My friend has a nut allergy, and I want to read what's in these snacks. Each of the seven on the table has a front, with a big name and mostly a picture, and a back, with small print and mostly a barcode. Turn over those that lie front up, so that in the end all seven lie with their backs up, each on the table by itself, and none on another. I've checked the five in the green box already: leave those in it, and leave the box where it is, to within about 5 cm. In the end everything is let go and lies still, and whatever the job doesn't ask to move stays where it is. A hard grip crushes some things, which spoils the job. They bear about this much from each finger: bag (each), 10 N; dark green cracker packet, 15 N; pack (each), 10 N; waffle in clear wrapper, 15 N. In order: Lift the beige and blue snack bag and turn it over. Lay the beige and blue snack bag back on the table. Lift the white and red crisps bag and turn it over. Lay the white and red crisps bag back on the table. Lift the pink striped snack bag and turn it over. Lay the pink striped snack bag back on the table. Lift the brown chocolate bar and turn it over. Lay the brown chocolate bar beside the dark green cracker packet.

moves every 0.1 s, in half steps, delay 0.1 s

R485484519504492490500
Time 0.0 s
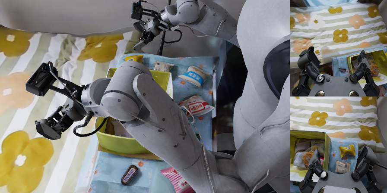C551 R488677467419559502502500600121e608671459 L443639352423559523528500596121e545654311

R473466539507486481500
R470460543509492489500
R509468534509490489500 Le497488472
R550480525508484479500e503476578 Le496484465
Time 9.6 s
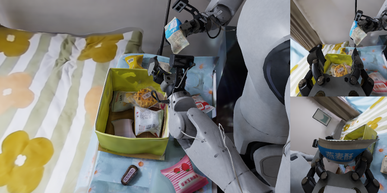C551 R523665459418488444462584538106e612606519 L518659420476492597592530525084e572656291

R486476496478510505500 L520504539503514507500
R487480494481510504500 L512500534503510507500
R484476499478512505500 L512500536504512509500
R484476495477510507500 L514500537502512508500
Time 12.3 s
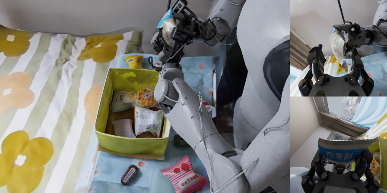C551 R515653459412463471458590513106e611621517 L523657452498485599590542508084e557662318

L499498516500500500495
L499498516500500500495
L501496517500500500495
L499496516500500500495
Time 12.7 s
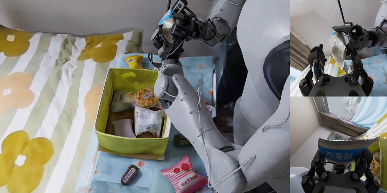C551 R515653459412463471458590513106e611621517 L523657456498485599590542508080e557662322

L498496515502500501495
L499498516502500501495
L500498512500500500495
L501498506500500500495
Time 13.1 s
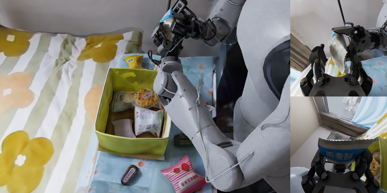C551 R515653459412463471458590513106e611621517 L523656459498485599590542508074e556662324

L499498502500500500495
L500498500500500500495
L498498499500500500495
L498498499500500500495
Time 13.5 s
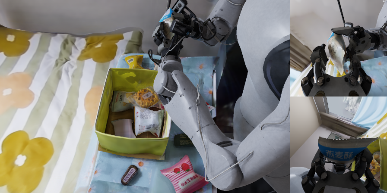C551 R515653459412463471458590513105e611621517 L523656459499485599590542508067e556662325

L500498500500500500495
L500498500500500500495
L500498500500500500495
hold
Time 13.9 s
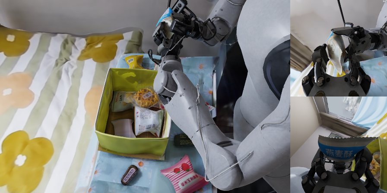C551 R515653459412463471458590513105e611621517 L523656459498485599590542508062e556662325

hold
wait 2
L498500499500500500495
L500500500500500500495
hold
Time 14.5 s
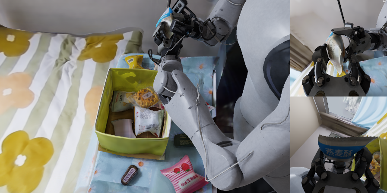C551 R515653459412463471458590513105e611621517 L523656459499485599590542508059e556662325

hold
hold
hold
R500500500500500500516 L500500500500500500495
R500500500500500500516 L500500500500500500508
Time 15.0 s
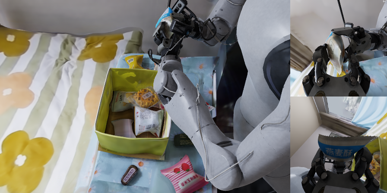C551 R515653459412463471458590513107e611621517 L523656459499485599590542508058e556662325

R522510507500500500511
R544520516
R557534527505506492500
R559538530509510487500
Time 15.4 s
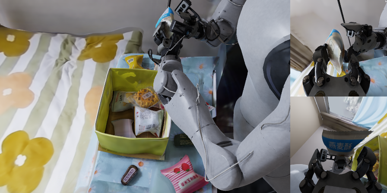C551 R521655461412462471457589514120e612619517 L523656459499485599590542508058e556662325

R550530522508508488500
R528536534509508487500 L503506481494504510500
R510544551510512485500 L505512458487508520500
R504540550510510488500 L504512457487508520500
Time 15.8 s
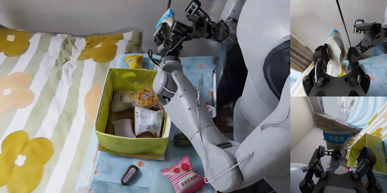C551 R529663469407473477468592522120e613614518 L523657455502490599588548503058e554660321

R495540549509510489500 L517522466486510522500
R485542557510512488500 L534536469480512528500
R488528537507508493500 L526526478487508517500
R496508514 L529528492488508519500
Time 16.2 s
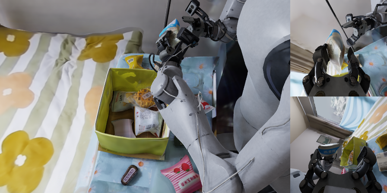C551 R528670477404481481476593529120e613613518 L526662450508500600580560493058e551658314

L540544500481512526500
L549552505478514531500
L549550512479514529500
L549550517479514529500
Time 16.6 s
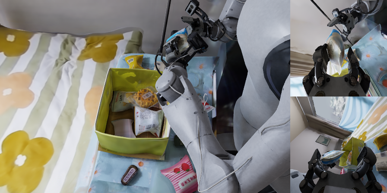C551 R527671478403482481477593529120e613613518 L533671450514515598567572479058e549656313

L548550518479514529500
R496496500499488490495 L546550520478516531500
R490496496497474479495 L544550521478516531500
R495488482496468476495 L540552523481514530500
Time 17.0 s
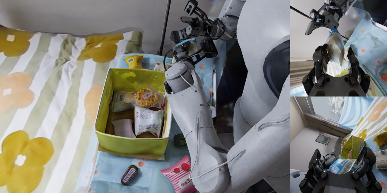C551 R527671477404489473482595526116e613608519 L543683453518536591544580460058e544655319

R498482466498468477495 L538556522479514529500
R502482456496468476495 L538558522478514531500
R503482454495468478495 L534556521478514531500
R503482454495468478495 L530562519479514529500
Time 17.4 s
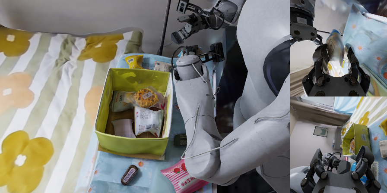C551 R527670470411503454492598520111e611597519 L549693457517551584525580446058e542654326

R503484454495470478495 L525562516479514529500
R503486454498468477495 L519568512478514531500
R506490454496468476495 L513568509478514531500
R503492473499482487495 L505566503482510524500
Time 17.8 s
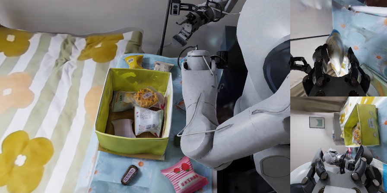C551 R528667460425515435505599516105e610590519 L553705460512566574503574433058e540652335

R501496491499494497495 L502562501489508517500
R501500498500500500495 L498552499495504508500e495492518
R500500500500500500495 L501542498e497496512
R503500499500500500495 L498522499
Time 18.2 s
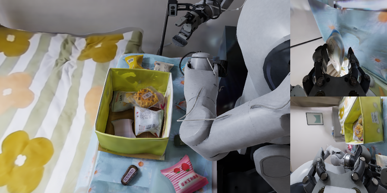C551 R528666458429517432507598516098e610589519 L554716460508572569493570429058e540651341

R503500499500500500495e510504499 L499510497
Re510506499 L503502499500500500528
L503502499500500500528
L503502499500500500520
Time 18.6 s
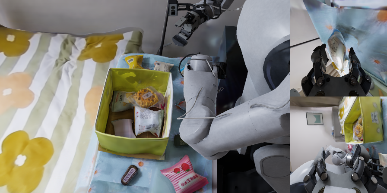C551 R528666458429517432507598516093e611589519 L553718460508572569492569428081e539651341

L503502499498500499505
L500480478
L495456459
L490464470
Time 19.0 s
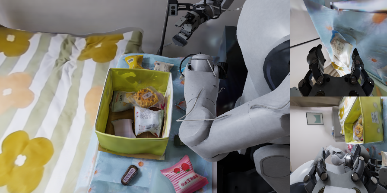C551 R528666458429517432507598516093e611589519 L554716457508573568493568427086e539650339

L491460473501502503500
L491450461499506502500
L486442458499506502500e461466461
Re512508500 L482440465494514506500e446444480
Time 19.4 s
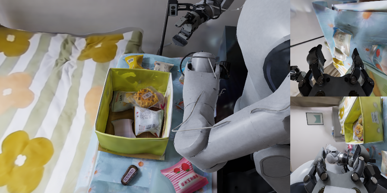C551 R528666458429517432507598516093e611589519 L553707450510573568491568427086e534647332

Re512508500 L481434471491522511500
R494496501 L481442481492520509500
L481444478492520509500e448422507
L479438473489524510500e442402508
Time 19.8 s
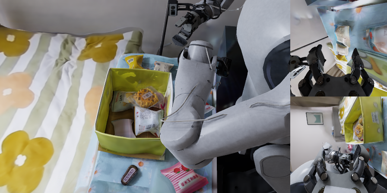C551 R528666458429517432507598516093e612590519 L550696444515577561478563426086e525636330

L476446478491522511500
L477448476491522511531
L483444468488524511531
L480446475491520511521e471396508
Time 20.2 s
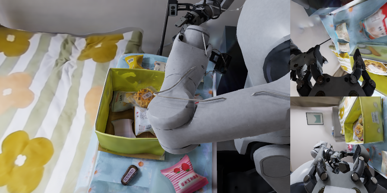C551 R528666458429517432507598516093e613590519 L547685439520583553463556426104e516619331

L479448473492520509500e477386507
L477446462490524512500
L480452468491520511500
Re512506500 L480454464489520510500
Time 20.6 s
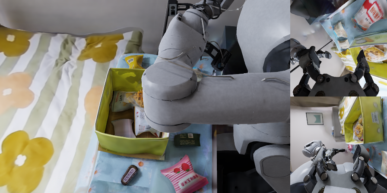C551 R528666458429517432507598516093e613590519 L544674433523587544448549430116e512599332

Re513508499 L482454450486522510500e505400496
L481460459490518512500e508410495
L490504460485518512500
L503542454481522512500
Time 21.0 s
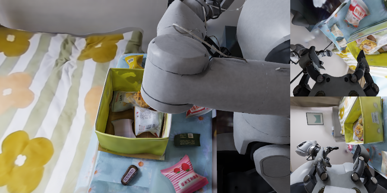C551 R528666458429517432507598516093e614591519 L542667425523591533436540434116e513585332

L504538467485516509500
L507544485486516508500e507484545
L510560495485520509500
L509556494485516509500
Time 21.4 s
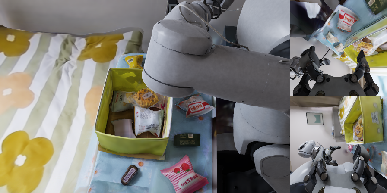C551 R528666458429517432507598516093e614591519 L543676420521596520425529440116e514582339

L510556499485516509500
L512566503482520510500
L515558502483516508500
L514554504486514508500
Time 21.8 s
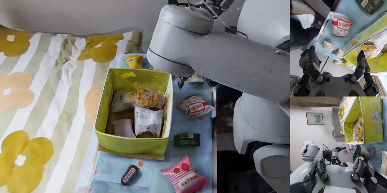C551 R528666458429517432507598516093e614591519 L545688420516599507417517448116e517584352

L511554505486516508500
L511550505486516508500
Re510506499 L507536504490510505500
Re510506499 L504528500492508505500e509532520
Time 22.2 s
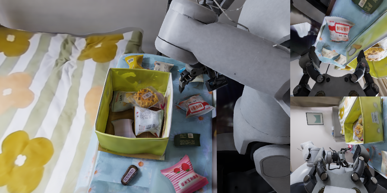C551 R528667458429517432508598516093e614591519 L547698421511599497411508455116e521588364

L503526499493508503500e502536511
L509524501494506501500
L506518502496504502500
L501516498496504502500
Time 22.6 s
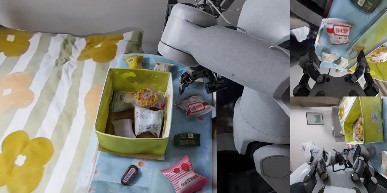C551 R528666458429517432507598516093e615592519 L548702421508599492409504460116e523593367

L501514498496504502500e502528501
L501514498494504501500e498532499
L506514502
L503510502497502501500
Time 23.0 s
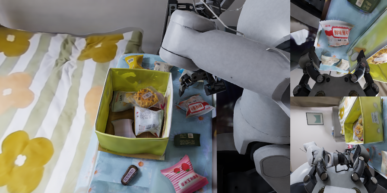C551 R528666458429517432507598516093e615592518 L548705421506599489407501462116e524597368

L503506499
Le498510496
Le497510493
hold
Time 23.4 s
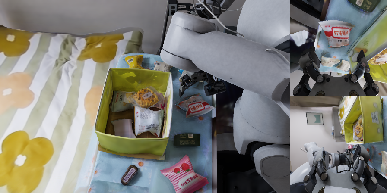C551 R528666458429517432507598516093e615592518 L548707421505599487407501464116e524599369

hold
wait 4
L500526496
L502550489
L505544489
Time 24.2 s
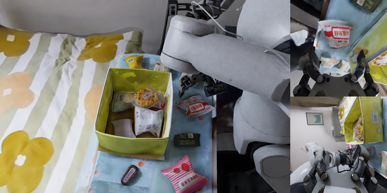C551 R528666458429517432507598516093e615592518 L548711420506599488407501463116e524602368

L506536494e501542491
L504538498e502544489
L509538494
L504530493
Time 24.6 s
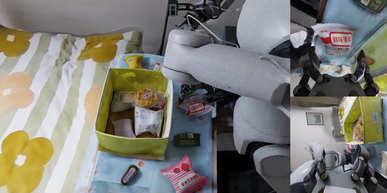C551 R528666458429517432507598516093e615592518 L549717419506599487407501463116e525608367

L501518498
L503516499500502500495
L503516499502502501495
L502518497502500501495
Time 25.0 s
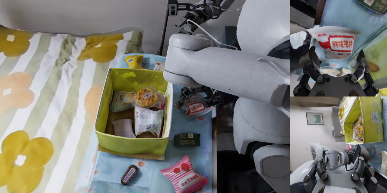C551 R528666458429517432507598516093e615592518 L549721419506599488407501463112e525612367

L502516497500500500495
L499516497500500500495
L501516498500502500495
L503510499500502500495
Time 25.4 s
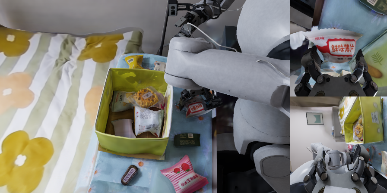C551 R528666458429517432507598516093e615592518 L549724418506599488407501463107e526613367

L502504501500500500495
L501502503500500500495
L502502501500502500495
L503500499500502500495
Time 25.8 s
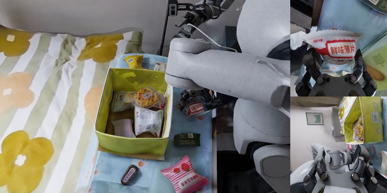C551 R528666458429517432507598516093e615592518 L549725418505599488407500463100e526614368

L501500498500500500495e499506494
L500500500500500500495e499508494
L503500499500500500495
L503500499500500500495
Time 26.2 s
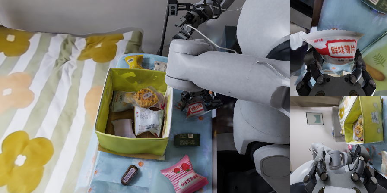C551 R528666458429517432507598516093e615592518 L549725418505599488407500463097e526615367

hold
L499500502500500500508
R504498483496488491500 L499474502503500499500
R505496465493478481500 L498448503
